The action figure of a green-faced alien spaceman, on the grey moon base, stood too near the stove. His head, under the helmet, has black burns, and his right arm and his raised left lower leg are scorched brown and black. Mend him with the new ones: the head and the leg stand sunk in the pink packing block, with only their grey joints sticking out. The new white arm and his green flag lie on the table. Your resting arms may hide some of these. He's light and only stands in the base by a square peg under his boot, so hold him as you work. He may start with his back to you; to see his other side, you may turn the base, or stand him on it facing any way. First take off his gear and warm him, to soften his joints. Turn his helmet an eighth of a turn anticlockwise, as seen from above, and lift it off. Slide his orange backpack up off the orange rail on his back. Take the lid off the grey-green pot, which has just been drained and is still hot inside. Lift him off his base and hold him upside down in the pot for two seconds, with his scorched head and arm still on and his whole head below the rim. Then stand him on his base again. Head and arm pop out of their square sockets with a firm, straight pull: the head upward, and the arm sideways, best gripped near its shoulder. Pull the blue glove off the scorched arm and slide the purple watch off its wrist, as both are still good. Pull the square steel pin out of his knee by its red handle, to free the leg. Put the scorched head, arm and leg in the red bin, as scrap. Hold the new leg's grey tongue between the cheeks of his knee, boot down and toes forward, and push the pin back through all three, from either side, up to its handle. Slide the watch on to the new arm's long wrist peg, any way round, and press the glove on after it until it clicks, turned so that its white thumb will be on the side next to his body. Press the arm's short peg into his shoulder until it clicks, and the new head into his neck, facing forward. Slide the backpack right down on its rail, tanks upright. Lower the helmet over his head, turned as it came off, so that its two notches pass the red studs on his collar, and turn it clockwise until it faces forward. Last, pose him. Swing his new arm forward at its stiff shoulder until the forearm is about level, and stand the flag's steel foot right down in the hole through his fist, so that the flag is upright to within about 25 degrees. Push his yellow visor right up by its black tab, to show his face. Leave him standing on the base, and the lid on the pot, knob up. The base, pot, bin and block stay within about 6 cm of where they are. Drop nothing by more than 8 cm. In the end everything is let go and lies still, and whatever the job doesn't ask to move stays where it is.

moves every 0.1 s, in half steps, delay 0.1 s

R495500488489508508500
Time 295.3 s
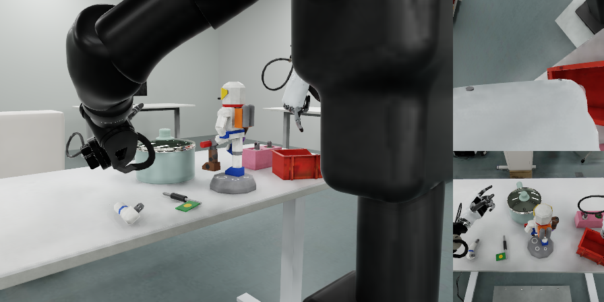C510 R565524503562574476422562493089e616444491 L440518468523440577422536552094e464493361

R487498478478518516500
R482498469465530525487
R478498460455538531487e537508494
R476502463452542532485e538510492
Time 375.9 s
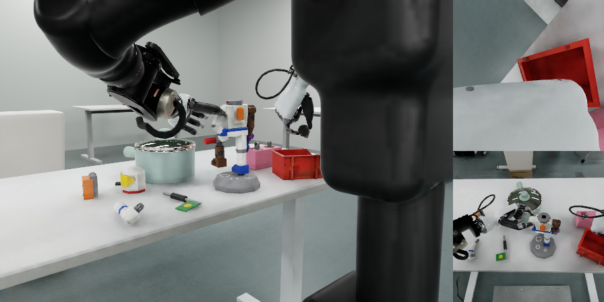C510 R558535504547588492413548511027e616449492 L496517466587499549451501587026e460484355

R510552498504496497490
R502554496
R502556496
R500554496
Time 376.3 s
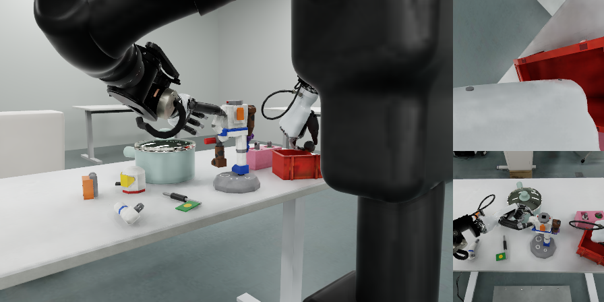C510 R561545505550587495414550510027e614452493 L496517466587499549451501587026e460484355

R502554496
R502548496
R503540495
R500522496
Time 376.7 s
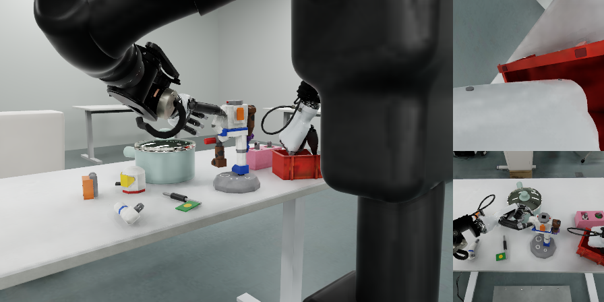C510 R561556505550587495414550510027e611458494 L496517466587499549451501587026e460484355

R499508497
hold
hold
hold
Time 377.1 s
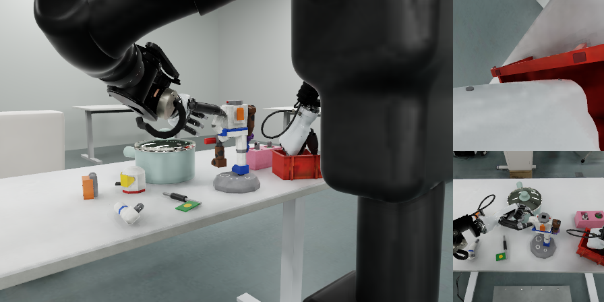C510 R561557505550586495414550510027e611459494 L496517466587499549451501587026e460484355

R498502499499500502521 L504502502498500504490
R500502500499500502521 L506504505497502505490
R503500499500502500517 L508506506497502505490
R503500499500502500505 L508502506497502505490
R502490501 L506500505
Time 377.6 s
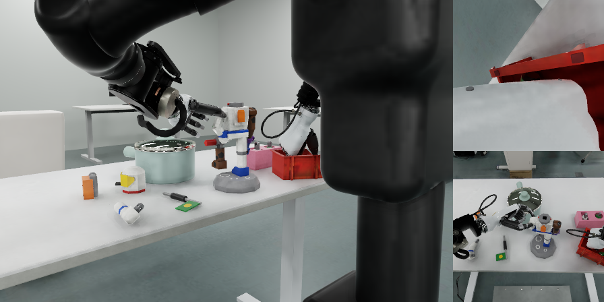C510 R561557504550587494414550510038e611459494 L497518466588502548452501588026e459484356

R501482498 L505500503
R500464500 L504500502
R500450500 L504500502
R500442504 L504500502
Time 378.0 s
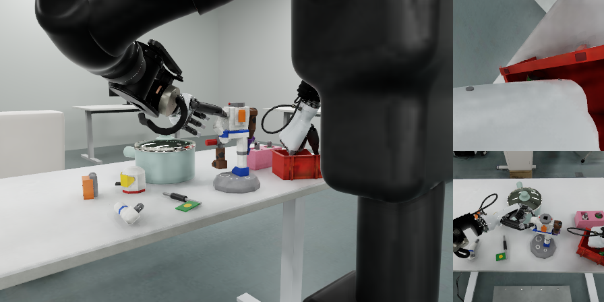C510 R561552504550587494414550510039e612456494 L497518467588503548452501588026e459484357

R500442504
R500454504
R498464504
R500480500
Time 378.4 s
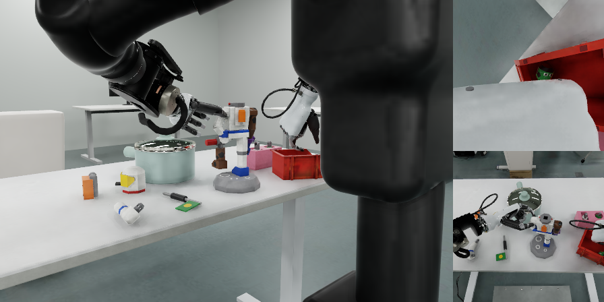C510 R561543504550587494414550510039e615451493 L497518467588503548452501588026e459484357

R500492500
hold
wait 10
R493486501 L504500502500500500527
R483472503496500503500 L504500502500500500527
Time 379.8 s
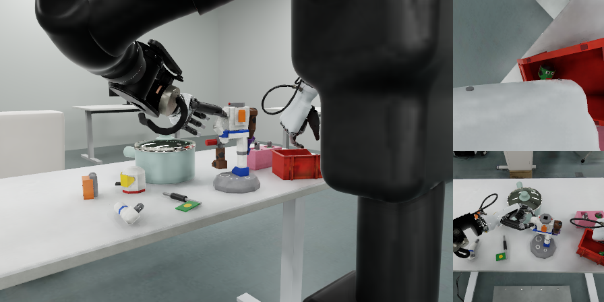C510 R561541504550587494414550510039e616449493 L497518467588503548452501588026e459484357

R478464504 L502500501500500500520
R478462509497502505500 L498486504504500500505
R452456502494504512500 L482486495
R428448497489506517500 L464484486
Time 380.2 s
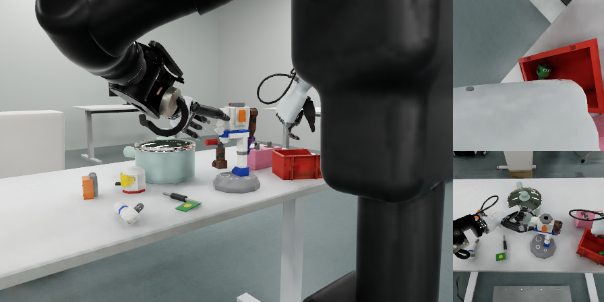C510 R555532504545589489412546509039e614447492 L497520465588505547453503588043e459484356

R402452486483506525500 L451488491497488487500
R385458475478508529500 L449490499491478473500
R380472466474512529500e449508503 L453502503482466457500
R380484459471514530500e445518503 L455508509475458447500
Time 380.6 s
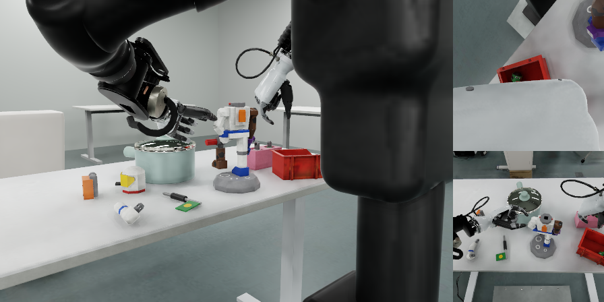C510 R536524500529592475406532509039e609447492 L489521464582496557445517582043e459483352

R377496455470516532500 L466514510471460442496
R381510451466518532500 L472516510469462442500
R394534448463520528500 L485518512467466441495
R401548447463522528500 L493520514466468440500
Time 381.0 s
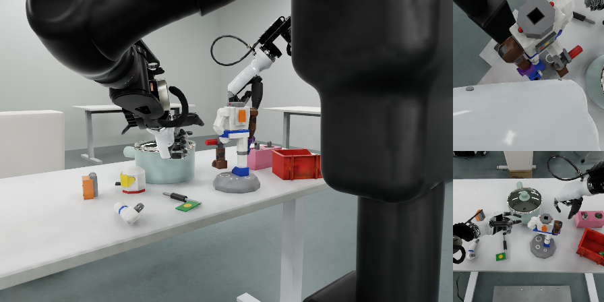C510 R511522492501588452402511517039e599453493 L481527464558485580440559554042e460486351

R434556457472516519500 L504520518466472440500
R465556468481510511500 L511520519465474437500
R481548479488506505500 L518516523465474437500
R489544483491504504500 L523512525465476437500
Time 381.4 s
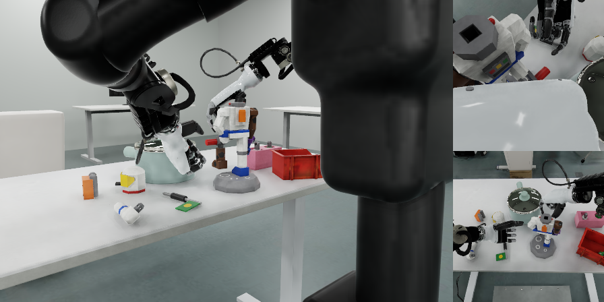C510 R498532484484577438404501526039e593465492 L484536466530492595474595517040e462489356

R492532489496502503500 L526504524475482449500e500492545
R497524492497502501500 L519498523482486461500e495484540
R497512496 L505496516491494482500
R498506499 L501490512
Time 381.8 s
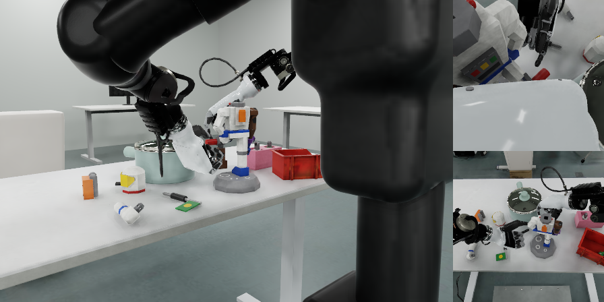C510 R497536483482575436404501527039e592468491 L488538468520500598501600500040e462489362

L496488507
L498488508
L498488508
L495488509
L496488507
L496488507
L495490509
L495490509
L496488507
L498488508
L498488508
L496490507
L495490509
R501510498 L495488509
R501520494 L496488507
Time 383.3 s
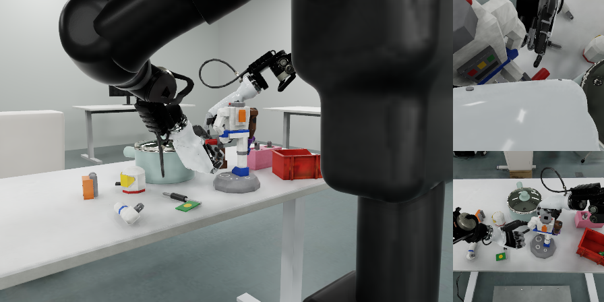C510 R497537482482575436404500528039e592469491 L488538468521500598502600499040e462489363

R501530489 L498488508
R497532487 L498488508
R499528488 L496490507
R498522490 L496490507
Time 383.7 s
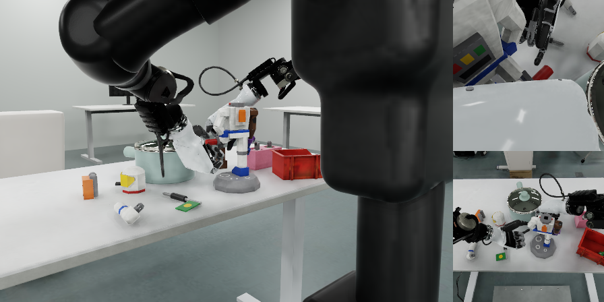C510 R496542481482575436404500528039e591472490 L488538468521500598502600499040e462489363

R498512495498500499460 L496490507
R499504497498500499460 L495488509
R501500498498500499481 L495488509
R501500498500500500481 L499490506
